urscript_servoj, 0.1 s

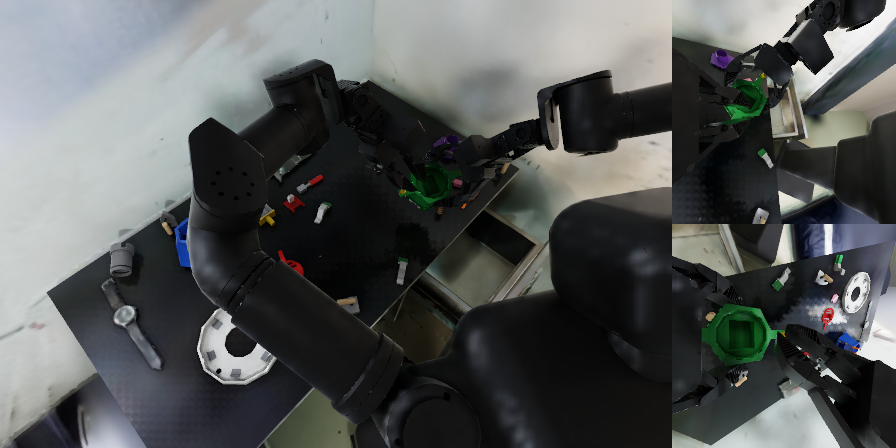R joints 52 -141 -50 -118 -66 18 18, 449 3 118, 22 60 -77, 92 14 36, 84. L joints 62 138 59 -87 42 -34 -65, 422 57 183, -24 -57 -79, -49 77 -40, 20. Camera -29 326 767, 54 -12 -83, -21 -98 1
servoj([0.9090, -2.4593, -0.8792, -2.0596, -1.1437, 0.3139, 0.3197]) # right
rq_move(28) # right
servoj([1.0870, 2.4170, 1.0380, -1.5221, 0.7371, -0.5957, -1.1417]) # left
rq_move(201) # left

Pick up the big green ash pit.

servoj([0.8726, -2.4345, -0.8820, -2.0751, -1.1525, 0.3221, 0.3498]) # right
rq_move(140) # right
servoj([1.0871, 2.4170, 1.0380, -1.5222, 0.7371, -0.5957, -1.1432]) # left
rq_move(196) # left
